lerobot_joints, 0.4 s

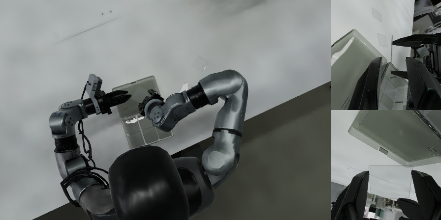R joints -89 -52 83 -36 -61 -23 73, 255 -36 114, 57 15 -80, -51 84 -21, 47. L joints -54 37 -15 12 -54 73 -52, 282 14 141, -1 -95 -30, -63 -23 74, 27. Camera 117 -45 864, 10 -5 -99, -39 -92 1
{"right_j1.pos": -89.0, "right_j2.pos": -51.8, "right_j3.pos": 83.1, "right_j4.pos": -36.5, "right_j5.pos": -61.3, "right_j6.pos": -22.7, "right_j7.pos": 72.9, "right_grip.pos": 57, "left_j1.pos": -54.0, "left_j2.pos": 37.3, "left_j3.pos": -14.6, "left_j4.pos": 11.7, "left_j5.pos": -54.3, "left_j6.pos": 72.8, "left_j7.pos": -52.5, "left_grip.pos": 33}

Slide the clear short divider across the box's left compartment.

{"right_j1.pos": -89.0, "right_j2.pos": -51.8, "right_j3.pos": 83.1, "right_j4.pos": -36.5, "right_j5.pos": -61.3, "right_j6.pos": -22.7, "right_j7.pos": 72.9, "right_grip.pos": 43, "left_j1.pos": -56.3, "left_j2.pos": 33.2, "left_j3.pos": -18.7, "left_j4.pos": 17.9, "left_j5.pos": -52.0, "left_j6.pos": 69.3, "left_j7.pos": -55.2, "left_grip.pos": 25}
